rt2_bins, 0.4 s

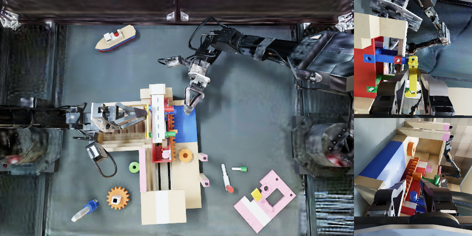R 106 -33 84, -90 38 -24, -26 -1 97, 26. L 72 87 164, 3 -100 2, 13 2 99, 15. Camera 0 1 699, 12 0 -99, 1 -100 0

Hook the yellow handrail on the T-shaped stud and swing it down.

0 128 128 128 128 128 128 144 128 129 128 129 123 124 255
